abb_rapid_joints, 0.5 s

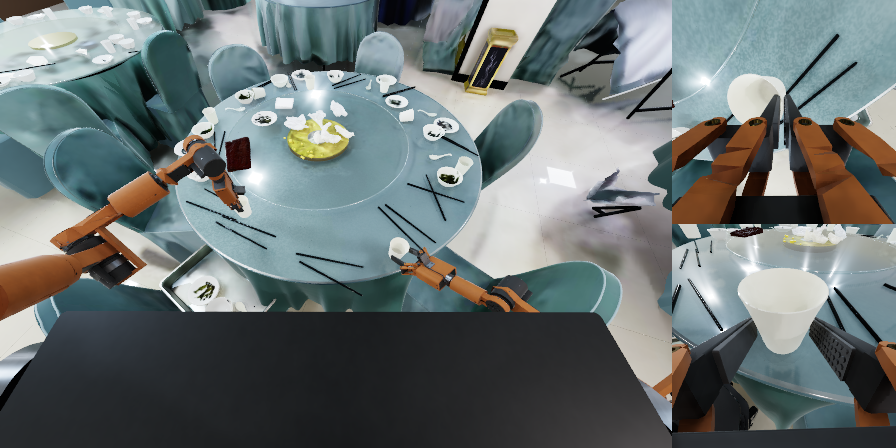R joints 109 -43 -139 -98 43 18 3, 414 -237 72, 68 52 -51, 61 -79 1, 57. L joints -127 -69 142 -89 -33 94 26, 566 352 134, 15 5 -99, -94 -30 -16, 4. Torso joints 27. Base. Camera 58 -1 823, 54 -1 -84, 0 -100 1
T_ROB_R: MoveAbsJ [109.2,-42.5,-139.1,-98.1,42.9,18.2,3.2], vmax, fine, tool0;
T_ROB_R: g_MoveTo 56.8;
T_ROB_L: MoveAbsJ [-127.2,-68.8,142.0,-89.4,-33.0,94.0,25.8], vmax, fine, tool0;
T_ROB_L: g_MoveTo 3.5;
Set_torso [27.0];
Set_base [0.0,0.0,0.0];

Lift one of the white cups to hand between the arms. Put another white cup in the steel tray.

T_ROB_R: MoveAbsJ [113.6,-48.4,-140.2,-97.9,42.4,23.8,1.8], vmax, fine, tool0;
T_ROB_R: g_MoveTo 44.8;
T_ROB_L: MoveAbsJ [-124.4,-61.9,138.9,-100.1,-35.1,98.8,20.7], vmax, fine, tool0;
T_ROB_L: g_MoveTo 0.0;
